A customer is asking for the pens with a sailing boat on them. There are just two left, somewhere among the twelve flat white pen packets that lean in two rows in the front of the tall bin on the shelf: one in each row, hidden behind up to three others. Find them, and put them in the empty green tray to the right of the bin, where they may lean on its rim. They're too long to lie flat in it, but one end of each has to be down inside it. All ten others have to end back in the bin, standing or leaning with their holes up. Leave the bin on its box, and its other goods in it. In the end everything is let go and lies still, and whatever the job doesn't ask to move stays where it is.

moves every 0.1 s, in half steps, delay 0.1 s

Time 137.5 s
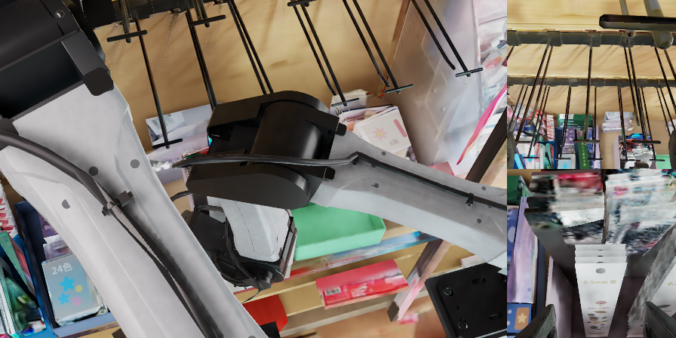C562 R490746362482569570596497528057 L456601347475553581595499531098

hold
hold
hold
hold
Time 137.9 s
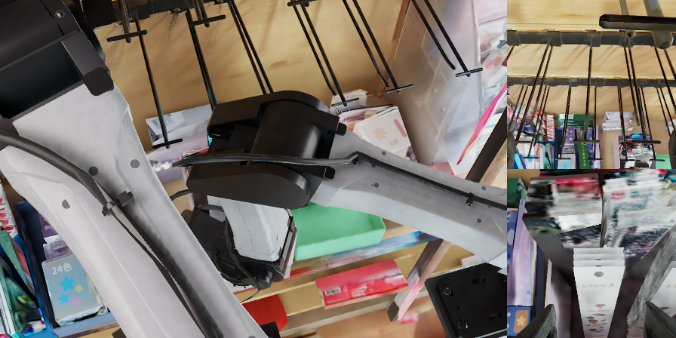C562 R490746363482568571596497528057 L456601347475553581595499531098

R497504510
R495508517
R492510525
R492512525499500498500
R494508513
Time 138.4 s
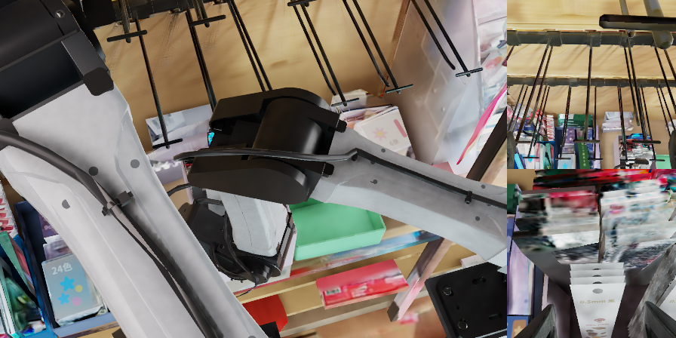C562 R490747366483567572597497526057 L456601347475553581595499531098

R495506503
R500506494
R500506494
R502506494
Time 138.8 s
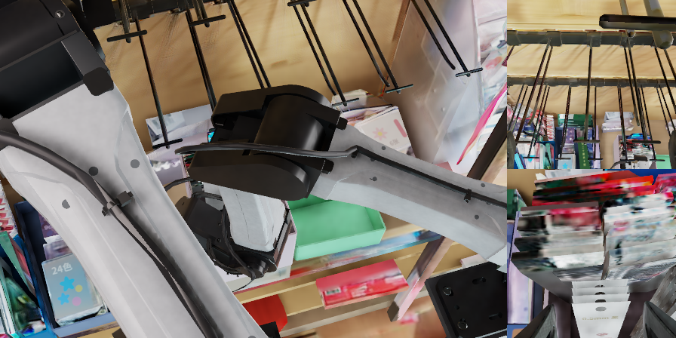C562 R489747368483567572597497526057 L456601347475553581595499531098

R502506494
R500506494
R499504496
hold
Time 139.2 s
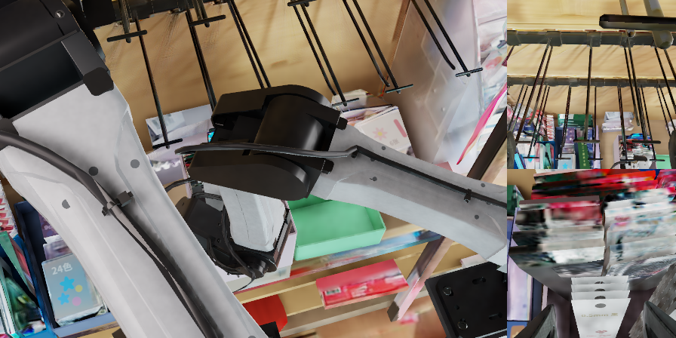C562 R489748368483568571596496526057 L456601347475553581595499531098

hold
hold
hold
R500500500500500500494
R500500500500500500494
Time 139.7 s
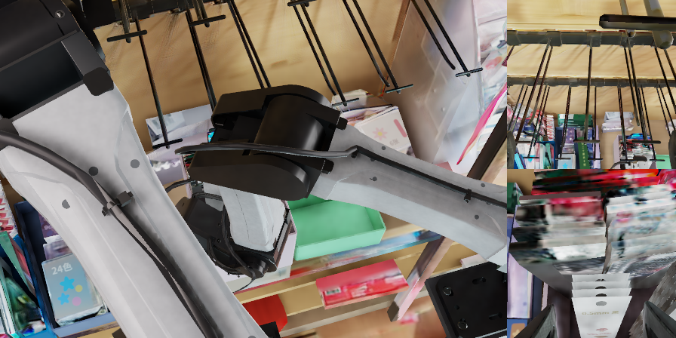C562 R489748367483569571596496527056 L456601347475553581595499531098

R500500500500500500488
R500500500500500500488
R500500500500500500488
R500500500500500500488
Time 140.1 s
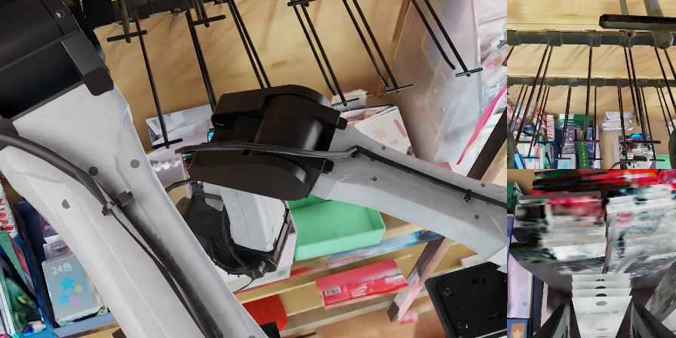C562 R489748367483569571596496527040 L456601347475553581595499531098

R500500500500500500488
R500500500500500500488
R500500500500500500488
R500500500500500500494
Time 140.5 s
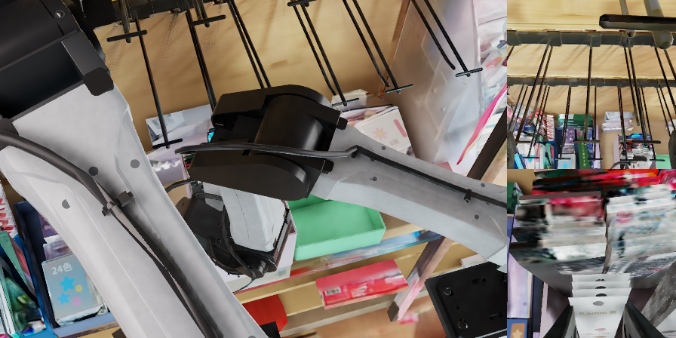C562 R489748367483569571596496527032 L456601347475553581595499531098

R500500500500500500494
R499476496501500502494
R496454493501500504504
R512444493
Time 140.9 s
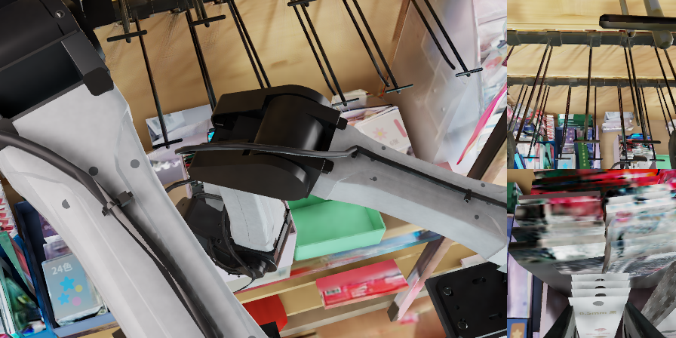C562 R490748367484569571596495527032 L456601347475553581595499531098

R515432500501502509500
R548456508500502506500
R584486511498502501500
R583508515
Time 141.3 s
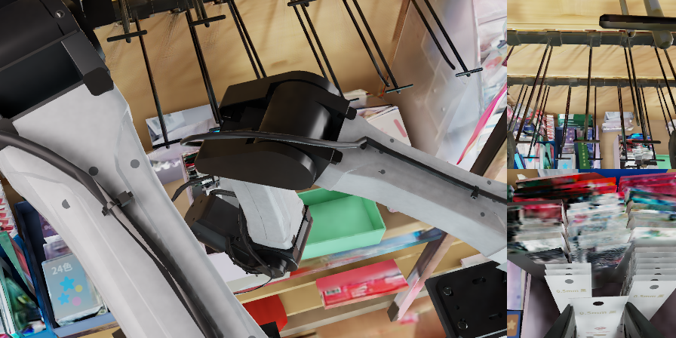C562 R497743366483569571596497526032 L456601347475553581595499531098

R563518513
R520530508502496499500
R498536508504496501500
R490526505
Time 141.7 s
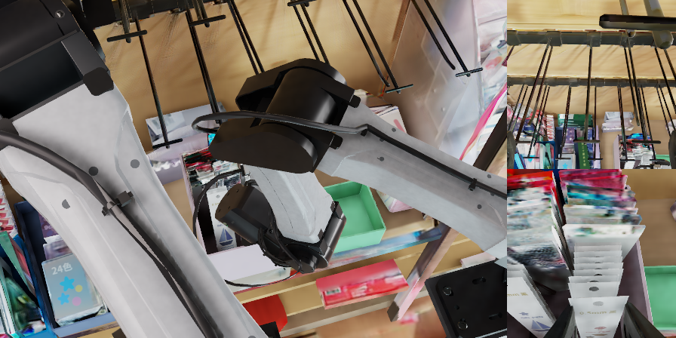C562 R506746369484569571597496525032 L456601347475553581595499531098

R490508505502498501500
R496504501499500502514
R498502499499500502514
R502502499499500502509
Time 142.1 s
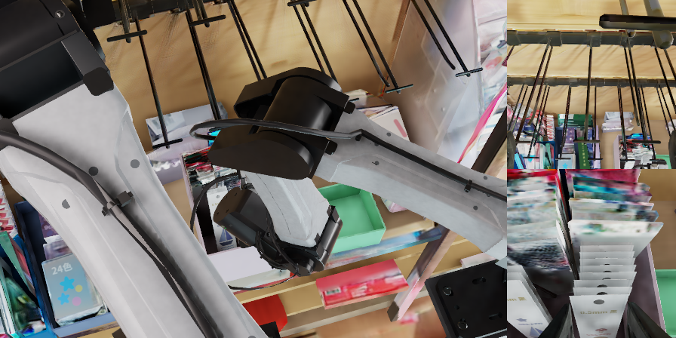C562 R504748370484568572596496526041 L456601347475553581595499531098

hold
hold
hold
R496482484499500504500
